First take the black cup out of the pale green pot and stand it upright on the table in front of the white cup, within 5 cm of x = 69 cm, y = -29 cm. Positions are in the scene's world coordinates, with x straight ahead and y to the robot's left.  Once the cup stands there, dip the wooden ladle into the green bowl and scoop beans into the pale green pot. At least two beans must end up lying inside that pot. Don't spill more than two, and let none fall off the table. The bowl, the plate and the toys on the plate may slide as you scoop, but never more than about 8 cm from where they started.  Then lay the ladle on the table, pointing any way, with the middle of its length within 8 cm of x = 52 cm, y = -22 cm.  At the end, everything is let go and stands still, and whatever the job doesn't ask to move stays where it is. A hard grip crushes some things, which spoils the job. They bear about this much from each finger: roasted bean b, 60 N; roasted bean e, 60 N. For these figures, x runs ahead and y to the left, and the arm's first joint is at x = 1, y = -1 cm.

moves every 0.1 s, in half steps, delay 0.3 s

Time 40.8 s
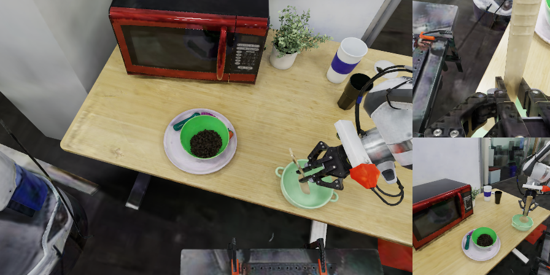C563 R565686313427567488486502599019e570553252

R531494528498500540490
R530488527500500538490
R527488527501502531490
R527490524501502528490
R523488522500502527490
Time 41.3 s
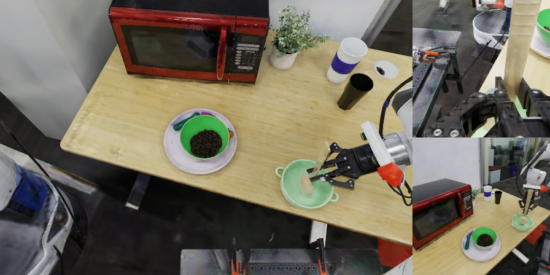C563 R572687315412545485485503599019e581563269

R522486521500502527490
R523486522500504527490
R523488522500504527490
R519488521503504521490
R512488519503502516490
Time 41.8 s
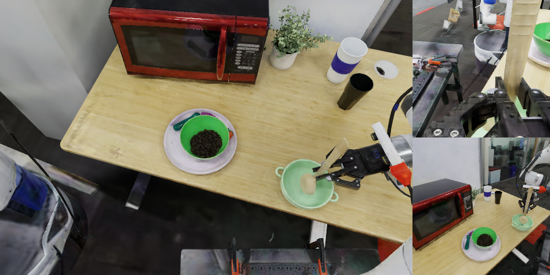C563 R576687316407533484484503599019e587571276

R506486519505502512490
R502482520504502510490
R501482518504502507490
R502482517504504507490
R504486513503504506490
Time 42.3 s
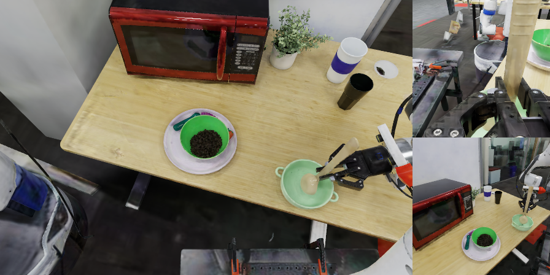C563 R578688316405526484484503599019e591576280

R504490507
R503496503
hold
hold
hold
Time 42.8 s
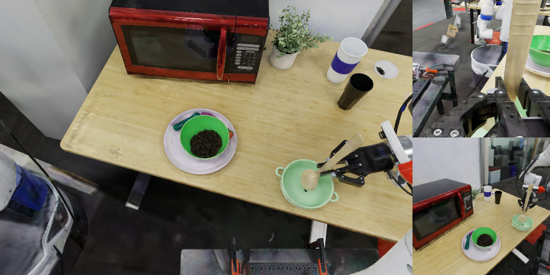C563 R579686318404523486486501599019e592576279

hold
hold
hold
hold
R492478500502500487490
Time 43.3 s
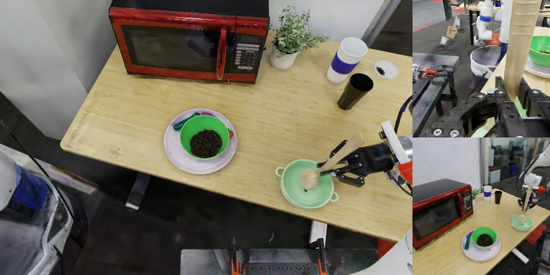C563 R579686319404523486486501599019e591575279

R482454501504500475490
R479436503506500459490
R474422504507500445490
R479422500506500438490
R485430495506500435490
R495448494507502437490
R502466496507502437490
R513484499507502439490
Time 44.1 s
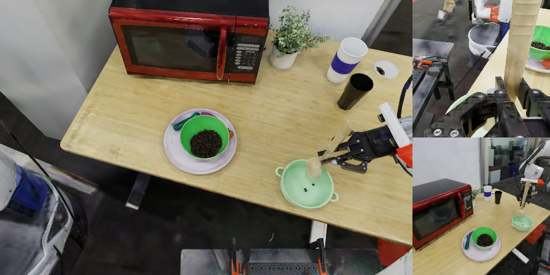C563 R577677324411544487485500599019e582564269

R518496505507502439490
R525506513507502439490
R530512516507502439490
R537520520507500439490
R543526523507500439490
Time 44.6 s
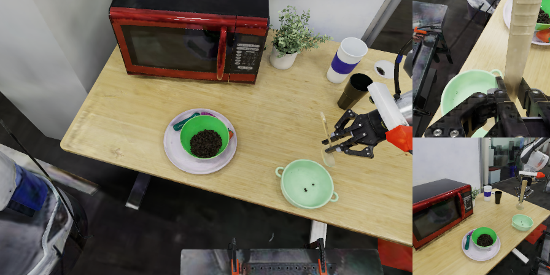C563 R579671329432573490486500599019e571553253

R550534528507500439490
R552538531508500441490
R558544534508500441490
R562550536510500442490
R546540523508498458490
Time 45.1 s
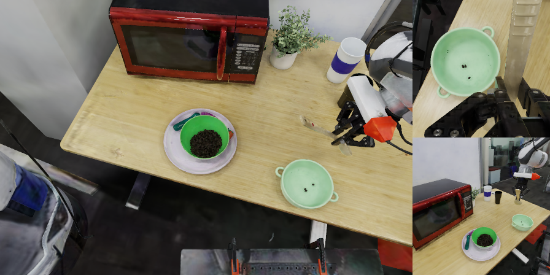C563 R587675336463593494486501599019e567551249

R547546525508498461490
R554552529506498459490
R550548528506498462490
R548556532505498463490
R549560536506498462490
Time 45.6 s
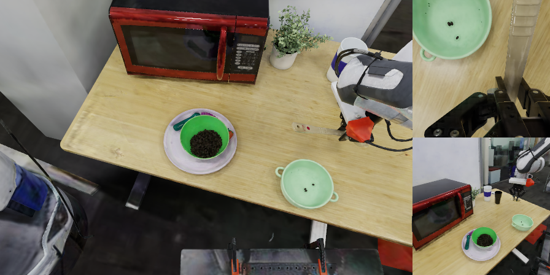C563 R598683343492600498487501599019e567552252

R552558536507496464490
R555564539507496464490
R557568542506496465490
R560572545506496465490
R543554539506496473490
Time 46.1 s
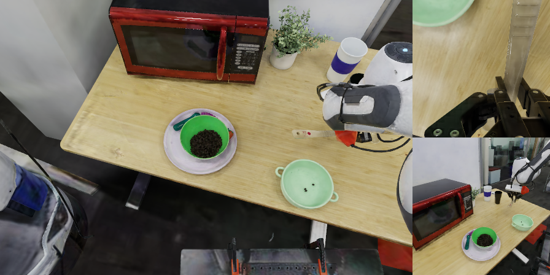C563 R608693348515599501488501599019e568556261

R539562537505496476490
R534562534504496478490
R532564533504496478490
R523552528504494483490
R513548523502494487490
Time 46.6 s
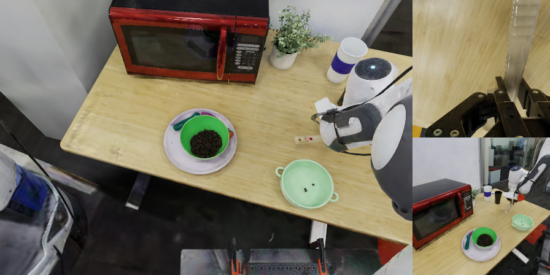C563 R617704353532595502489501599019e568562273

R508540517503494492490
R505534514505494493490
R502524511503494494490
R501522510502494496490
R498518510503492497490
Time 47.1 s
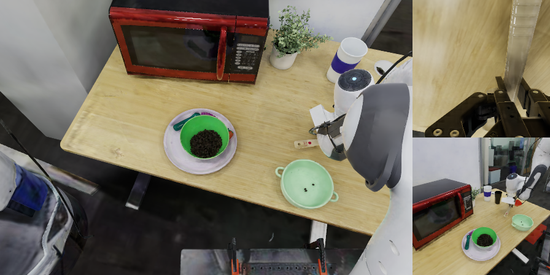C563 R620714356539592503490502599019e567569282

R498518510503492497490
R498518507503492497490
R498520507503494497490
R497518508503494497490
R497512508501494499490
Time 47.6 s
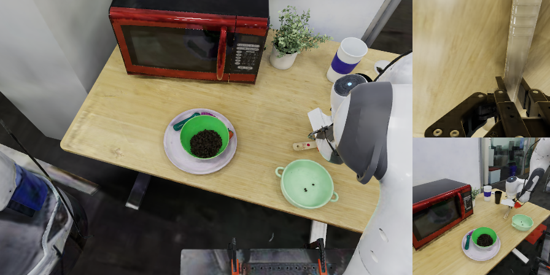C563 R621718356540592503489501599019e566572286

R497506508501494499490
R495502507501494499490
R497502506501494499490
R496502504501494499490
R496502504501494499490
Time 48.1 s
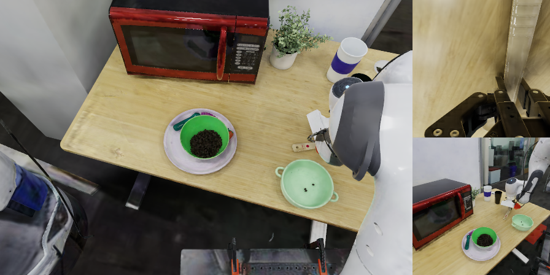C563 R621721356540591503490501599019e566574287

R496502504501494499490
R497502503
hold
hold
R497500497500500500524
R499500496500500500524
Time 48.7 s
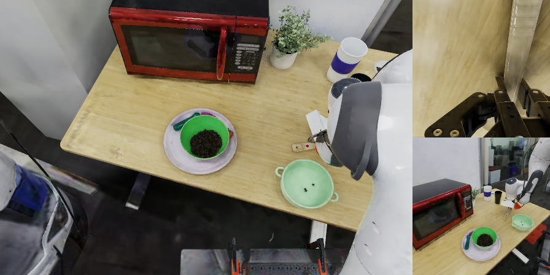C563 R621721357541591505487500599019e565574288

R499500496500500500524
R500498497500500500516
R500472497500500500509
R499448499
R499412499
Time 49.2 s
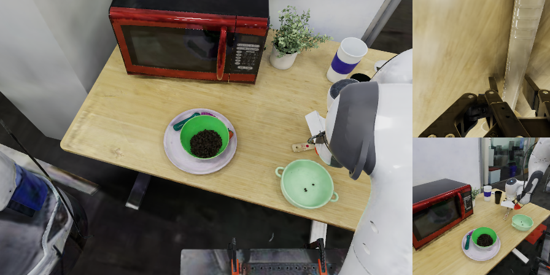C563 R620721357541591505486501599040e565574288

R497382494
R496360487496500501521
R490352480496500504521
R484368474494500505528
R480386472495500507520
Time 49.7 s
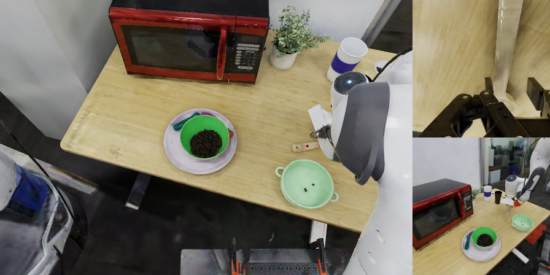C563 R622713360542590507487499599047e565571284

R477426472495500507511
R477460472494500508500
R479482473493500507500
R481494476493500507500
R484494479494500505500
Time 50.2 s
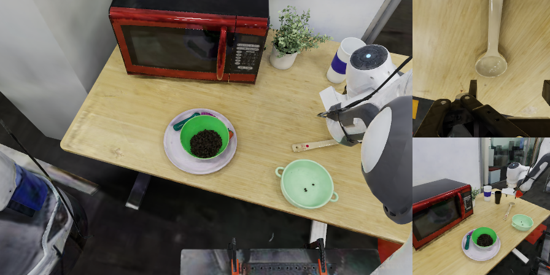C563 R623692360543590508487498599077e565561271

R485492484494500505500
R488490487496500504500
R492490491
R497492494
R502496496
